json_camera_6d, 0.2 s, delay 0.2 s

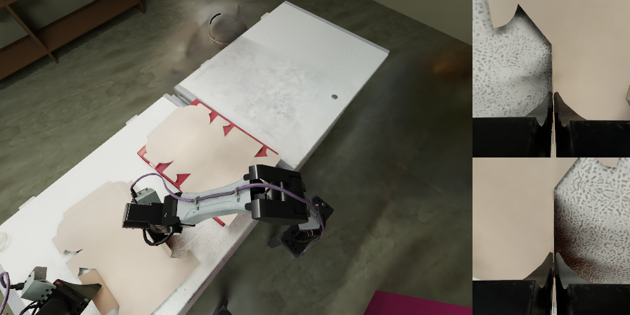R -240 246 698, -50 38 78, 66 -41 63, 2. L -400 368 638, -1 -18 98, 65 -75 -13, 2. Camera 777, 0 -42 -91
{"right": {"position": [-0.240, 0.246, 0.698], "rotation": [-0.557, -0.829, 0.043, 0.660, -0.410, 0.630], "gripper": 0.002}, "left": {"position": [-0.400, 0.368, 0.638], "rotation": [-0.762, -0.636, -0.118, 0.647, -0.751, -0.131], "gripper": 0.002}}

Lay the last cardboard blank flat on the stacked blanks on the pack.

{"right": {"position": [-0.244, 0.210, 0.621], "rotation": [-0.540, -0.841, 0.036, 0.659, -0.396, 0.639], "gripper": 0.000}, "left": {"position": [-0.403, 0.333, 0.564], "rotation": [-0.756, -0.644, -0.116, 0.654, -0.747, -0.116], "gripper": 0.000}}
